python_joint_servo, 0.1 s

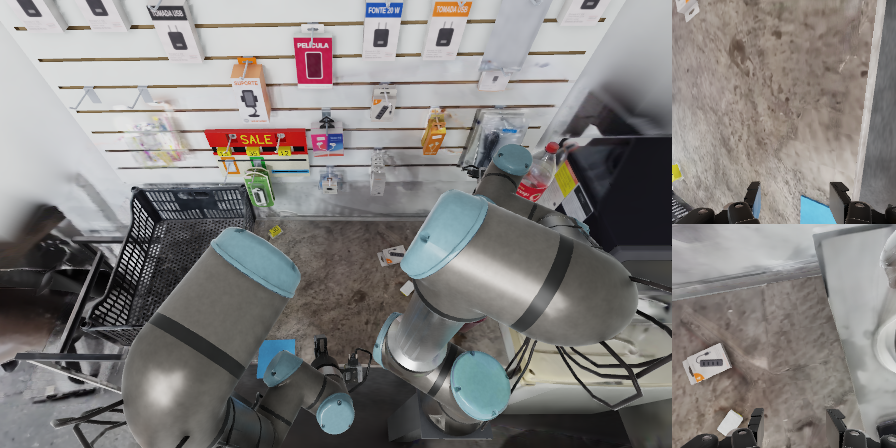R joints 58 -90 129 -134 -88 -202, 439 -410 291, 9 -1 -100, -18 -98 0, 52. L joints -27 -66 150 -146 -63 -219, 141 21 114, 60 17 -78, -79 -3 -61, 57. Camera -128 -32 1162, 55 0 -83, 0 -100 0
right.servo_j([1.013, -1.565, 2.250, -2.338, -1.535, -3.521])
right.gripper.move(0.052)
left.servo_j([-0.477, -1.149, 2.621, -2.540, -1.098, -3.830])
left.gripper.move(0.057)

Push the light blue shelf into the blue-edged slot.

left.servo_j([-0.587, -1.173, 2.634, -2.419, -1.104, -3.858])
